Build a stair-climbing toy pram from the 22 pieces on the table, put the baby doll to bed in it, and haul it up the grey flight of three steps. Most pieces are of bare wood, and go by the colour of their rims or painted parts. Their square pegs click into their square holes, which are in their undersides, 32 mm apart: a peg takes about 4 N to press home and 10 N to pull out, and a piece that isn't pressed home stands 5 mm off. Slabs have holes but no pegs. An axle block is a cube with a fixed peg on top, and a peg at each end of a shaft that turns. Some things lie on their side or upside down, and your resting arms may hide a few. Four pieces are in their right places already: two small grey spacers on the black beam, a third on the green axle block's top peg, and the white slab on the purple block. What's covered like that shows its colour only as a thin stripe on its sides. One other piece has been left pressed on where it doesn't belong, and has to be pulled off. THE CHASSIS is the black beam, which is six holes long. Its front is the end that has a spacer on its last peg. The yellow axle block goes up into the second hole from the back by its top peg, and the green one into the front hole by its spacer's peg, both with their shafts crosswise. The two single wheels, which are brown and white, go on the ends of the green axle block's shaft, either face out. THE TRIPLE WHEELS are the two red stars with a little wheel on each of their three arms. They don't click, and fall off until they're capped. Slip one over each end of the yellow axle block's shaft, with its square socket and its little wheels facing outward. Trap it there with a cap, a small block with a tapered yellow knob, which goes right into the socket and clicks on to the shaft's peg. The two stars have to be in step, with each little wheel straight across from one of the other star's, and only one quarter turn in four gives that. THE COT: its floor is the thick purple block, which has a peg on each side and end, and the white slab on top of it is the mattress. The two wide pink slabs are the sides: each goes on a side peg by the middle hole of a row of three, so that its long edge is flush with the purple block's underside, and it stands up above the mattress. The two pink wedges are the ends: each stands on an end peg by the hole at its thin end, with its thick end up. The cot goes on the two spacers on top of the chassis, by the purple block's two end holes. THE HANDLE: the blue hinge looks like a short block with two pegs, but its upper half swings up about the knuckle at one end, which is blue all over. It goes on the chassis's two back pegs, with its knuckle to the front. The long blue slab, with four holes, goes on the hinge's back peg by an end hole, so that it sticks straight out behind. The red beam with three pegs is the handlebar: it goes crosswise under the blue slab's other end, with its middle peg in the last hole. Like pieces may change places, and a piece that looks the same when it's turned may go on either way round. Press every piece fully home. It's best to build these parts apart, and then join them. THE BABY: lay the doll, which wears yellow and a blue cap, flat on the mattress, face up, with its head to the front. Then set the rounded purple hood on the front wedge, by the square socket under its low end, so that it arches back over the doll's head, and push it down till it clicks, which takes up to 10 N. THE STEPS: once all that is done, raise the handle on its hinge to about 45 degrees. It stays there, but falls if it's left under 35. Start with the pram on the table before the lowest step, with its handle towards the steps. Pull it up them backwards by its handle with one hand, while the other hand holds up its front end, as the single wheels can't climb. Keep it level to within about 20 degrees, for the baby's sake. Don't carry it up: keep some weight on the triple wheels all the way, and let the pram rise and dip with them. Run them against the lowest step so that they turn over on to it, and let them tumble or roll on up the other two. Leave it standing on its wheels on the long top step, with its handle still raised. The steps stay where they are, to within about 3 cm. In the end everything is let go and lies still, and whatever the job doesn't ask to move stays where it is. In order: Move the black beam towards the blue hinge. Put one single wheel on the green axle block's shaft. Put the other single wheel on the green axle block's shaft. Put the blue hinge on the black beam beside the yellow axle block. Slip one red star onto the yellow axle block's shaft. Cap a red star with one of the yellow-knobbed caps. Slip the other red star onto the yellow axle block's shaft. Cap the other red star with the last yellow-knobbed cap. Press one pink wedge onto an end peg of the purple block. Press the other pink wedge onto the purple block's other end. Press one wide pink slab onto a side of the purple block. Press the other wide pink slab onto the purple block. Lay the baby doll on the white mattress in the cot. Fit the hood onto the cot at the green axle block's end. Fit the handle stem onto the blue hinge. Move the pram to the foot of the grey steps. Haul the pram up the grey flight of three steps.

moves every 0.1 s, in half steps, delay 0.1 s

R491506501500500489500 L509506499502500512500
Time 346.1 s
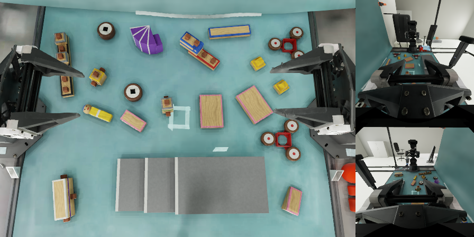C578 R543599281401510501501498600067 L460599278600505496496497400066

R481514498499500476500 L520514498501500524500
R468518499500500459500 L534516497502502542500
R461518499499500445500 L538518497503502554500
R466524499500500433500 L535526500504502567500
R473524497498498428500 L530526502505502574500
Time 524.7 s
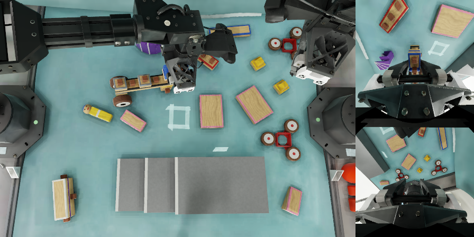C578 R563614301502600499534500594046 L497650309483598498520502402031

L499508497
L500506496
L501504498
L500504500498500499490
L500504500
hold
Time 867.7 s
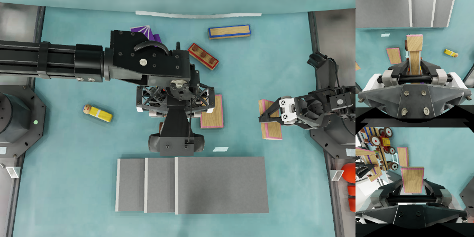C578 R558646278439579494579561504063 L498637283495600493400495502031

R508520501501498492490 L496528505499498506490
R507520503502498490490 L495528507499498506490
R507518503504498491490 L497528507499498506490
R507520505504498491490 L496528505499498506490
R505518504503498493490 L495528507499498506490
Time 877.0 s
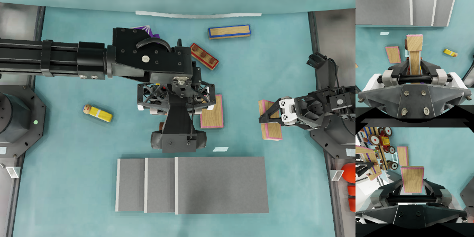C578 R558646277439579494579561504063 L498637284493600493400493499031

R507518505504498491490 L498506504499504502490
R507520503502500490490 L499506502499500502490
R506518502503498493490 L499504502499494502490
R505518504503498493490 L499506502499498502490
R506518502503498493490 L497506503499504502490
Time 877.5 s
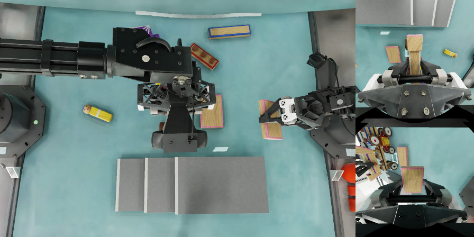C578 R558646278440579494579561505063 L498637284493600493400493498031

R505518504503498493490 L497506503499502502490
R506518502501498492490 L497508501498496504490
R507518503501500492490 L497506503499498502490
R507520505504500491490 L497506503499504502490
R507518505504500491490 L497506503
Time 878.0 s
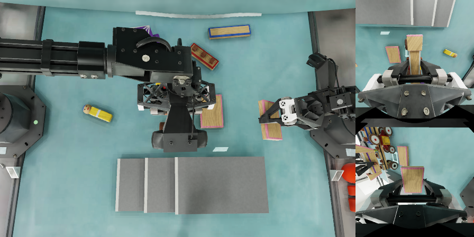C578 R558646277439579494579561505063 L498637284493599493400493499031

R507518503504498491490 L497506503499500502490
R506518502501498492490 L497506503
R506518501501498492490 L497506501
R506516502503498493490 L497508501
R505516504503498493490 L495506502
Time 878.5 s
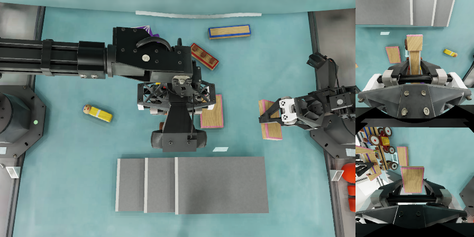C578 R558646278440579494579561504063 L498637284493599492400493500031

R505518504503498493490 L495506502
R507518503503498493490 L497508501
R507518505503500493490 L495508502
R507520505504500491490 L497506503
R506518502501498492490 L495506502
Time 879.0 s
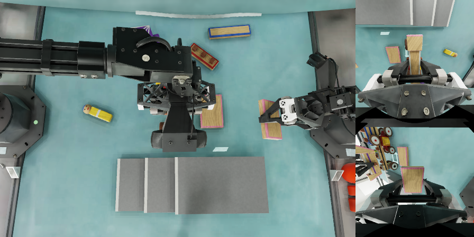C578 R558646278439579494579561504063 L498637284493599492400493500031

R508520501502496490490 L495506502
R506518502503498493490 L495508502
R505518504503500493490 L495506502
R505518504503500493490 L495508502
R507518503504498491490 L497504503
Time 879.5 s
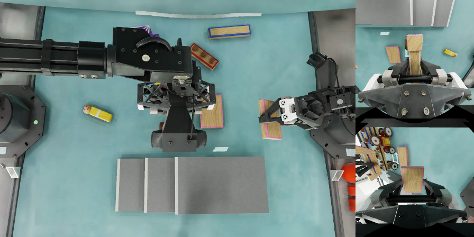C578 R558646278439579494579561504063 L498637284493599492400493500031

R508520501502498490490 L495508502
R508520501502498490490 L497506503
R506518501501498492490 L497506501
R506518502503498493490 L497506503
R506518502503498493490 L495506502
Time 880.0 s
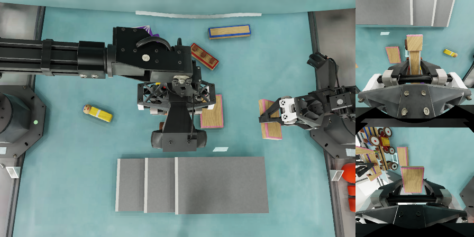C578 R558646278440579494579561504063 L498637284493599492400493500031

R506518502503498493490 L497504501
R506518502502498490490 L495506502
R506518501502498490490 L495506502
R507518503503498493490 L497504501
R506518502503498493490 L497506501
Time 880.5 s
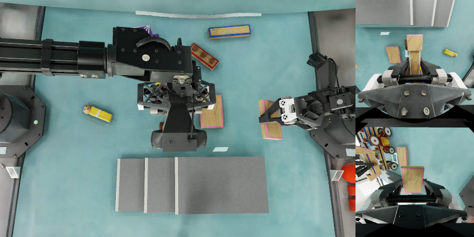C578 R558646278440580494580560504063 L498637284493599492400493500031

R506516502503498493490 L495506502
R506518502501498492490 L497506501
R506518502501498492490 L497504501
R506518502501500492490 L497504501
R507518505503500493490 L497506501
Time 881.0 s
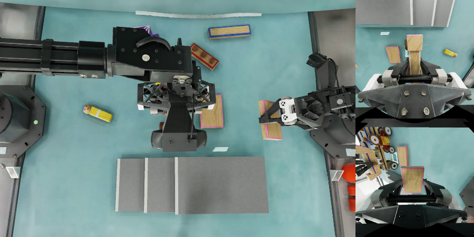C578 R558646277440579493579561505063 L498637284493599492400493499031

R507518505503498493490 L497506503
R506518502503498493490 L497504501
R506516502503498493490 L497504501
R507518503504500491490 L495508502
R506518502503498493490 L497504501
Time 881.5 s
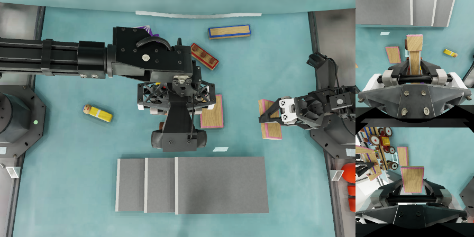C578 R558646278439579494579561504063 L498637284493599492400493499031

R506516502503498493490 L497506503
R506516502503496493490 L497504501
R506518502501498492490 L495508502
R506518502501498492490 L497504501
R507518505503500493490 L497506501
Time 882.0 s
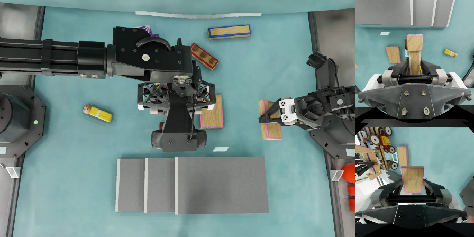C578 R558646277440579493579561505063 L498637284493599492400493499031

R507518505503500493490 L497504501
R507518505504498491490 L497504501
R507518503504498491490 L497504501
R505518504503498493490 L497504501
R506516502503498493490 L497504501
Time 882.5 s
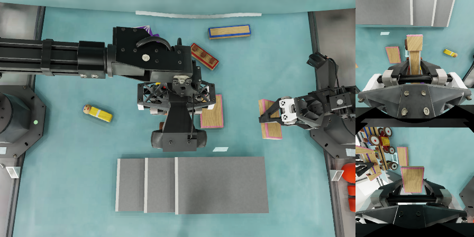C578 R558646278440579494579561505063 L498637284493599492400493499031

R506516502501498492490 L497506501
R507518503501498492490 L497504501
R505516504503500493490 L496502500
R505518504503500493490 L496498500
R505516504503498493490 L497496501
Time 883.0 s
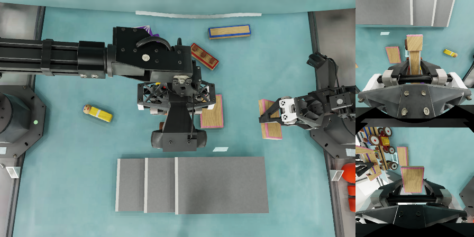C578 R558646278440579494579561504063 L498637284493599492400493499031

R506518501501498492490
R506518502503498493490
R506518502503498493490
R507518503503498493490
R507518503504498491490
